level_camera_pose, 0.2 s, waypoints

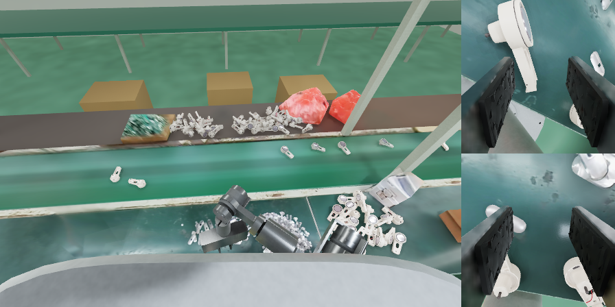R -25 860 252, 0 100 0, 95 0 30, 39. L -187 861 119, 23 86 46, 66 -49 57, 36. Base. Camera 942, 0 75 66, 100 0 0
R494715313500600500595500530039 L453715280523586546566451557036 B500500500

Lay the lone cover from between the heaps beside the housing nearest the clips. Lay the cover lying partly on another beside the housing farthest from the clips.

R498715317500600500581500559036 L454715287524590537580460544036
